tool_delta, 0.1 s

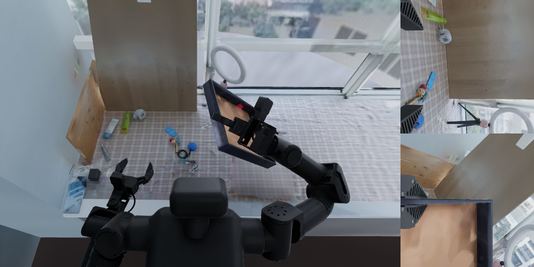R 74 764 558, -57 46 68, 70 70 11, 8. L -262 1022 499, 17 26 95, 98 -1 -17, 108. Camera 1215, 1 85 53, 100 -2 0

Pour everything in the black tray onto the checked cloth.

R503494497499501498492 L500500500
